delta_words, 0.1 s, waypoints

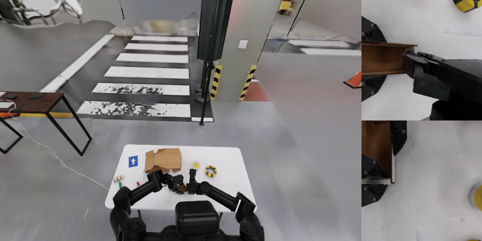R 102 1273 458, 2 97 24, 99 0 -11, 12. L 42 1285 464, 61 79 -6, -11 0 -99, 51. Camera 1299, 1 71 70, 100 -2 0

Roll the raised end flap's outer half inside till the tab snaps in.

R right 6 down 2 near 2 tipaway 0 close 11 L down 1 near 1 tipnear 1 close 9
